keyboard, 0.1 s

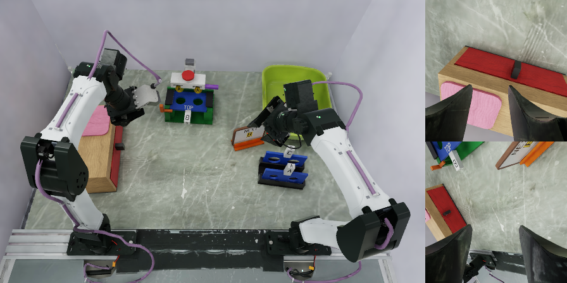R 164 713 466, -31 78 55, 72 57 -40, 58. L -258 759 533, 19 96 23, 30 17 -94, 45. Camera 946, 3 86 51, 100 -4 0

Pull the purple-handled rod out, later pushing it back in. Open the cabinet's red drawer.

R> a10 w8 i2 e2 j3 L> a2 f2 s4 k1 e2 j2
